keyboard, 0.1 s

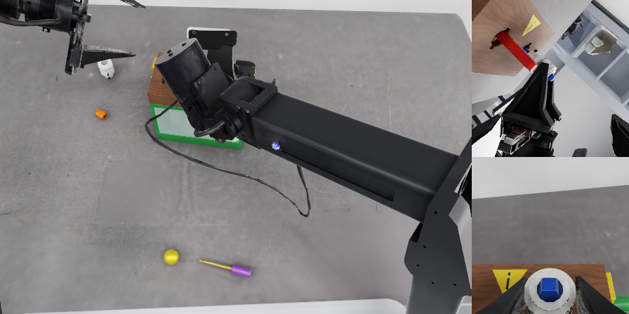R 4 507 437, 9 50 86, 99 1 -10, 30. L -135 446 448, 92 38 7, 25 -71 66, 70. Camera 704, 5 89 46, 100 -5 0

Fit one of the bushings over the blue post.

R> f3 x30
